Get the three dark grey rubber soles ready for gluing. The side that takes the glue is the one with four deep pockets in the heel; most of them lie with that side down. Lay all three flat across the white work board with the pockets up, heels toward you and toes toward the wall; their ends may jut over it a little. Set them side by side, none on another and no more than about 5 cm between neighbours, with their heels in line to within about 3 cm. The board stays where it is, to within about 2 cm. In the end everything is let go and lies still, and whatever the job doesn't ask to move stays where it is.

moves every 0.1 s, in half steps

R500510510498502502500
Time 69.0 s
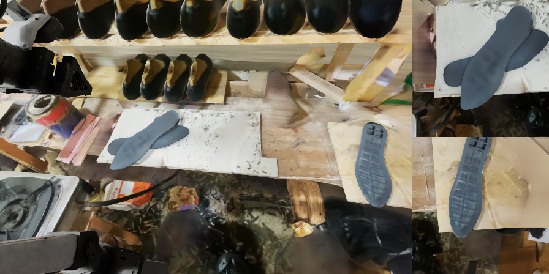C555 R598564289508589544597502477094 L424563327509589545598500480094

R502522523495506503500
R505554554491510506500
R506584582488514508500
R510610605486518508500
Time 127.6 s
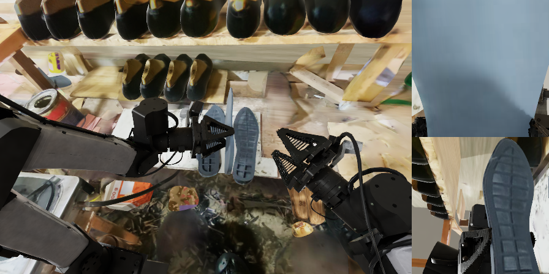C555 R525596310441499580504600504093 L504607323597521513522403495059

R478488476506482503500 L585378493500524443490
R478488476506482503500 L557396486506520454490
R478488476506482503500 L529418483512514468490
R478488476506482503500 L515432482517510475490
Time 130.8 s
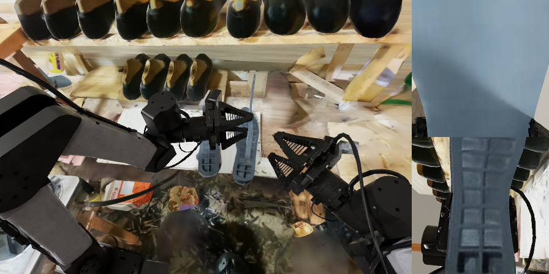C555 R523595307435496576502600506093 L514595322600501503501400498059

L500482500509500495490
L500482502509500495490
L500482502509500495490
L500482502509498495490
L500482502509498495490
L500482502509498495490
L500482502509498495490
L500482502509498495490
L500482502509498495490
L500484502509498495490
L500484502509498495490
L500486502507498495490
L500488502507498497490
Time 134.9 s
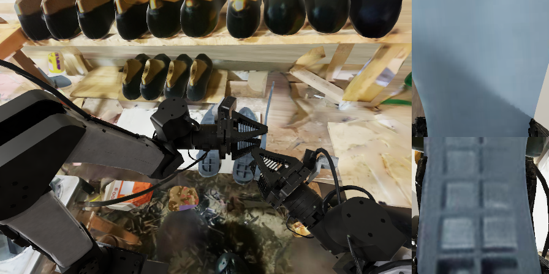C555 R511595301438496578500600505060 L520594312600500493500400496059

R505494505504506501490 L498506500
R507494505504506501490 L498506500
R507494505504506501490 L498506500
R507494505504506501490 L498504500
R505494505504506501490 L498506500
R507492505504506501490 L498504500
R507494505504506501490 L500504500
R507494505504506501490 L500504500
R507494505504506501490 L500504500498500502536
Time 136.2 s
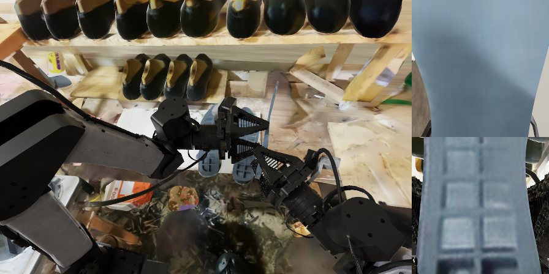C555 R512595302440496580500600505060 L520594312600501493500400497093

R498494498
R498494498
R498494498
R498494498
R498494498 L477502506
R498494498 L454502510
R519494493 L413496519510482510500
R543496487 L385490520519468518500
R534506490488502476490 L371480516531458530500
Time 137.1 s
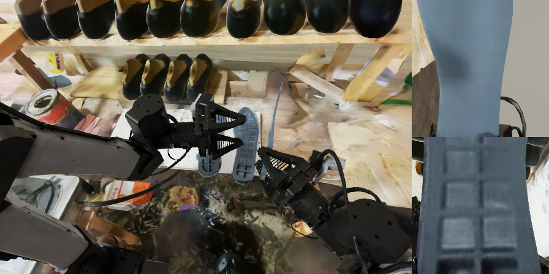C555 R516595302442497581501600504060 L506590315600504504504400492093

R511504496478504453490 L370480522536454539500
R450516509469500434490 L369498528530450550500
R406554528457502419490 L367520529520450560500
R388602537448504405490 L367536527512454571500
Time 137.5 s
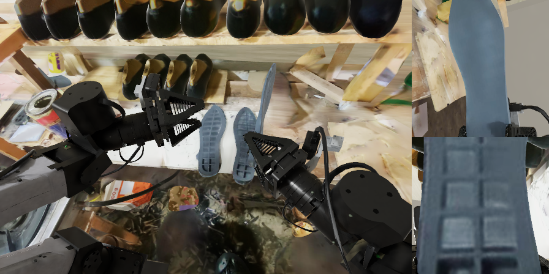C555 R506586304441512580520598501060 L485578318594515532524407473093

R396624537449508400490 L367528529509458577500
R411618535459508399490 L365510527508464579500
R415600532466506403490 L361504518506468582500
R418588528472500404490 L360504510501476586500
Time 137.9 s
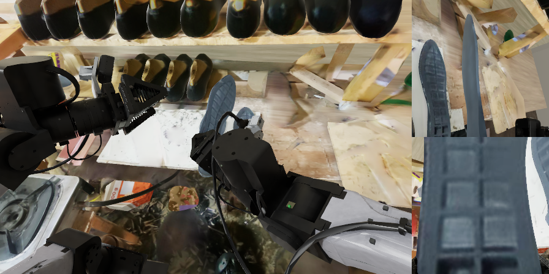C555 R483597312452547574557581486060 L464572324574539555559424474093

R420584527476498404490 L359504504495480586500
R427588524479494401490 L362500502490488590500
R434596519479490399490 L364504502482494592500
R451608512482486397490 L368504499474500593500
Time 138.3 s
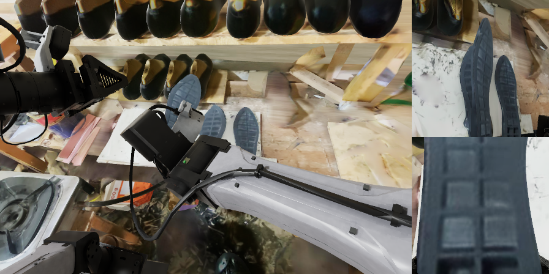C555 R461604320468565569582555486060 L443564328546562563587454482093

R467618504482484395490 L371502496468506592500
R503624492484486404490 L390508489465510581500
R529624483485488412490 L409512484463512573500
R557604474487494427490 L439524479464512555500
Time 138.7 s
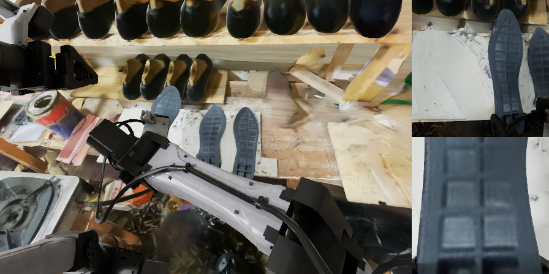C555 R451619323485576564596525493060 L428560329520581555598488484093

R558574480489498445490 L458524483468510541500
R556544481493502460490 L474524485477508526500
R545522488497504471490 L485520491483506517500
R536516490498504475490 L492516497488504510500
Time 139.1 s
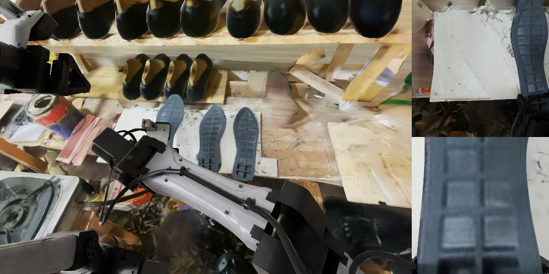C555 R454624321492579561599514494060 L424562327511587548598498482093

R534516492498504477490 L498512502491504506500
R534518492498504477490 L499510506493504505500
R536524490498504477490 L499508506493504505500
R537528488498504477490 L499508506493504505500
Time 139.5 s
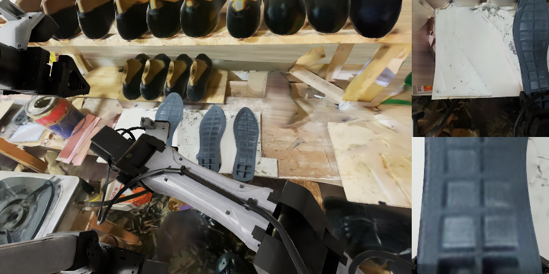C555 R453623322492579561599515494060 L424562326510587547598499482093

R536528490498504477490 L499508506493502503500
R536528490498504477490 L501508506493502503500
R534526490498504477490 L501510508493502503500
R536526490498506477490 L501508508493502503500
R534526490498506477490 L501508508493502503500
R534526490498506479490 L501508508493502503500
R500500500500500500490 L500500500500500500500
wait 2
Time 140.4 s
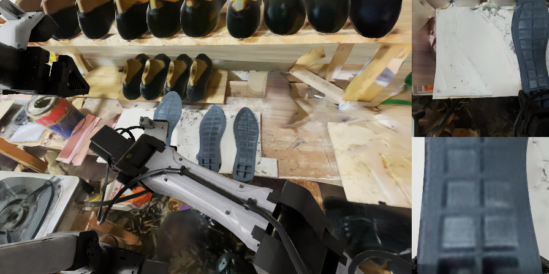C555 R452622322490577563598517495060 L423562326510588547598499481093

R509506495497500495490
R516508493495502491490
R511506494497500493490
R504502499500500498490
R500500500
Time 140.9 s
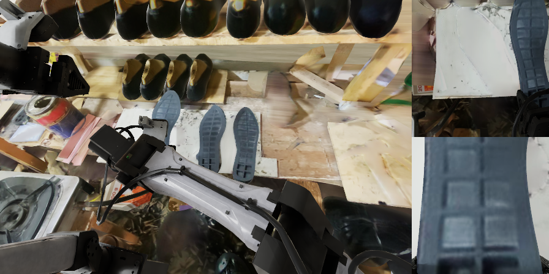C555 R451622323489577563598518496060 L423562326510588547598499481093

hold
R507502497
R507504497
R507504497
R507504497
R507504497
R507504495
R507504497
R507504497
R507504497
R507504497
R507504495
R507504497
R507504497
R545522496493508481490
R584540496488514463490
R590560494487514459490
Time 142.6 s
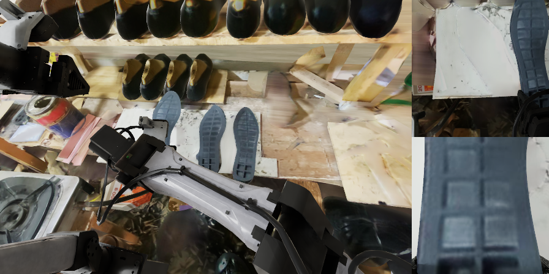C555 R453623322491578562599515495060 L423562326510588547598499481093

R585576491487514459490
R572584494488512463490
R565596491488512463490
R557592488487510467490
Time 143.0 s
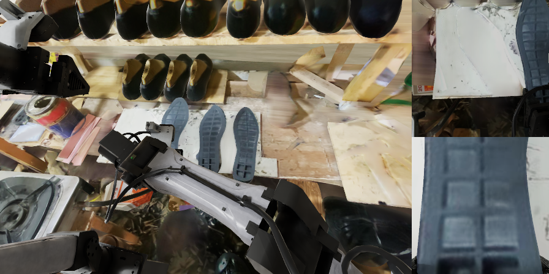C555 R457631322499581559600506493060 L423562326510588547598499481093

R548576490491508472490
R527552495495506483490
R513546496498502489490
R513548496498502489490
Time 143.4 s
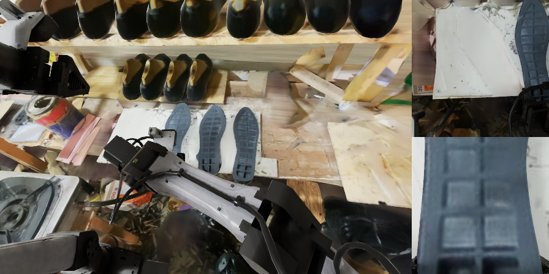C555 R458634321501582558600504493060 L423562326510588547598499481093

R519552497496504489490
R525552494494504487517
R528550493493504484517
R528540493495504485515
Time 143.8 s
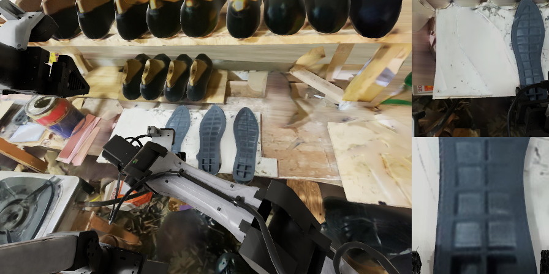C555 R456633323498580560599508493075 L423562326510588547598499481093

R530532491493504484500
R526506492496504489500
R523482496499504494500
R531434495501504496500
R541386495500506500500
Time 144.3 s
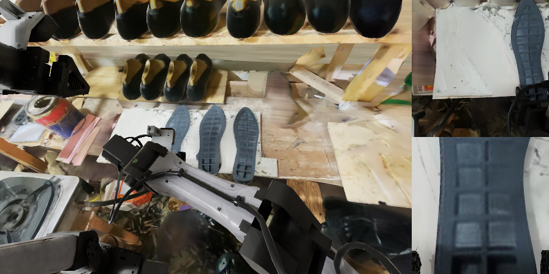C555 R456632323497580560599508493076 L423562326510588547598499481093

R586362487498506498500
R628360476495506493500
R668386471490506488500
R669410477490506490500
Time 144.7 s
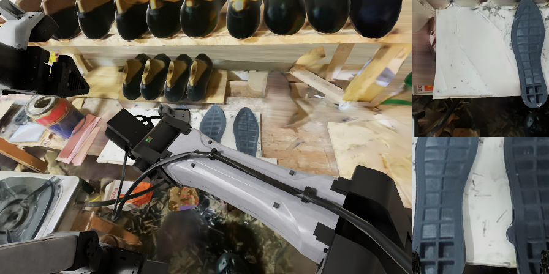C555 R473610320499580560599508491076 L423562326510588547598499481093

R667440473488504490518
R664458466488502490518
R663462460486500489510
R663458462487500492500
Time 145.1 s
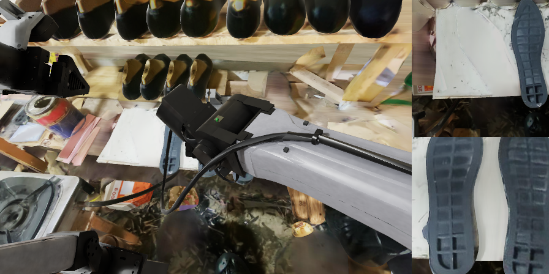C555 R499602317504582558599504488093 L423562326510587547598499481093

R659456463487500494500
R658462459487498492500
R637474459485498491500
R619486458483496491500
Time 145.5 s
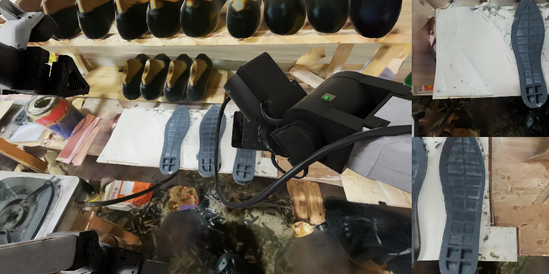C555 R522593315505581558599505485093 L423562326510587547598499481093

R584500460481494491500
R564512458480494488500
R539518460479496490500
R527522460479496490500
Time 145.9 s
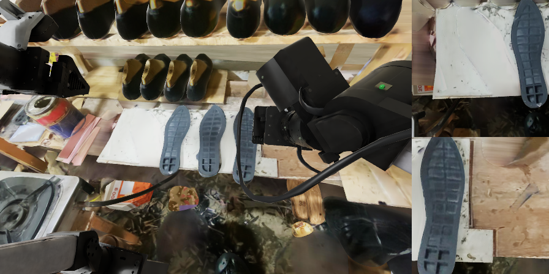C555 R529591315505582557599504486093 L423562326510588547598499481093

R523520461481498493500
R521518463483498493500
R523518463483500493500
R523518463483500493500
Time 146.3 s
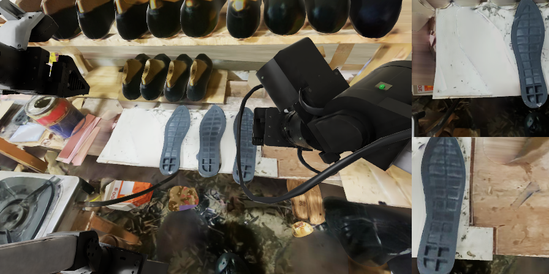C555 R529591314504582557599504488093 L423562326510588547598499481093

R523518463483500493500
R522518465483500493500
R522516465485502493500
R522516465485502493500
R524516466485502493500
R524516466485502493500
R522516465485502493500
R522516465485502493500
R500500500500500500500
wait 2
R507506493
R510508490494502497500
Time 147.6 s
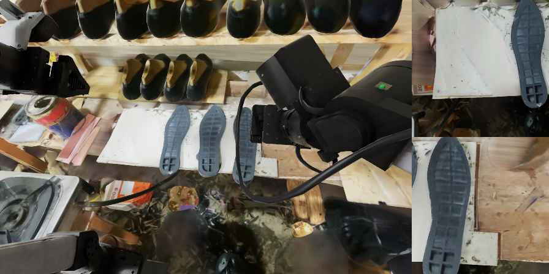C555 R528590316502581559599506488093 L423562326510588547598499481093

R508506491
R503502496498500500500
R500500500
hold
R503502496
R503504494
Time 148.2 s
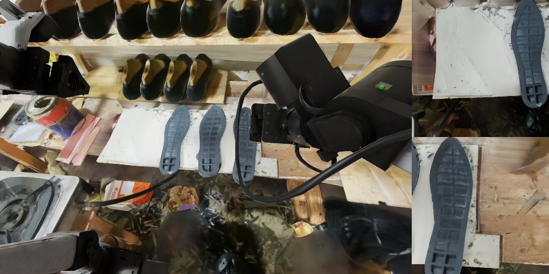C555 R527590316502580560599506488093 L423562326510588547598499481093

R503504494
R503504494
R505504495
R505504495
R505504495
R503504494
R503504494
R503504494
R503504494
R503504494
R503504494
R503504494
R503506494
R503506496
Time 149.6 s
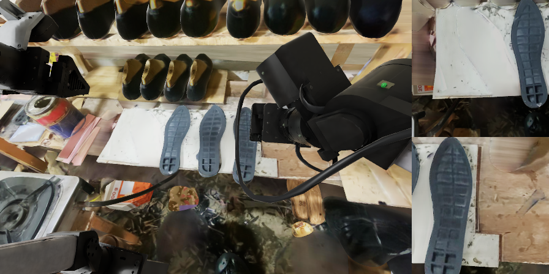C555 R528589316502581559599506488093 L423562326510588547598499481093

R503506496
R503506496
R501506496
R501506496
R501506496
R503506496
R503506496
R503506496
R500506498
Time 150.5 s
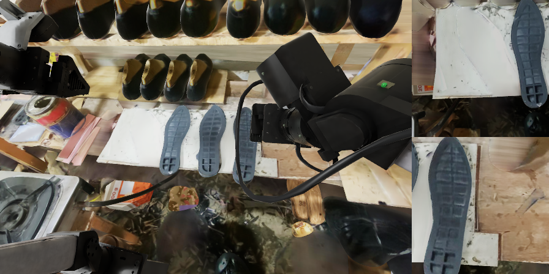C555 R528590316502581559599506488093 L423562326510588547598499481093

R500506498
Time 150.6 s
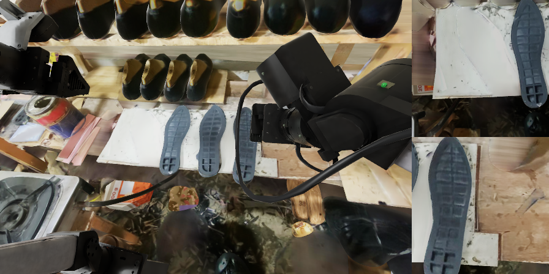C555 R528590316502581559599506488093 L423562326510588547598499481093

done
